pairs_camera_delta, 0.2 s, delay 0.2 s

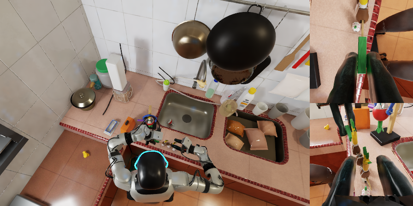R 126 256 1038, -84 -22 49, 48 -71 51, 27. L -4 246 1062, 38 52 76, -16 85 -50, 10. Camera 1131, 2 -54 -84

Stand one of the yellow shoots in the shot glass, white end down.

R: position x=+0 y=+1 z=+1 rotation rx=-0.3 ry=+0.1 rz=+0.0 grip=-10 | L: position x=+0 y=+0 z=+0 rotation rx=+0.0 ry=+0.0 rz=-0.1 grip=-10
